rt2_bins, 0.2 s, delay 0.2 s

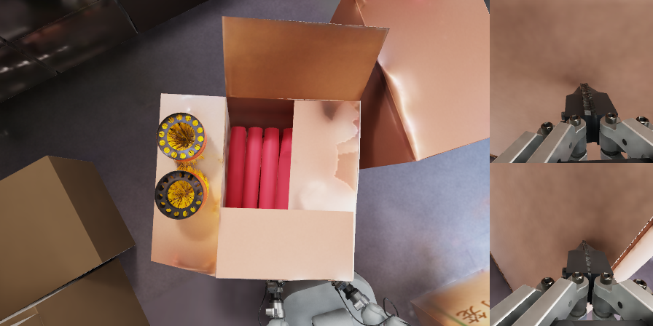R 265 -22 427, 82 37 -43, 51 -81 28, 0. L 323 217 424, 86 -22 -46, -4 -93 38, 0. Camera 723 268 1794, 8 -2 -100, -24 -97 0

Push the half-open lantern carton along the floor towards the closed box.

0 127 128 128 128 127 127 255 129 128 128 128 128 128 255
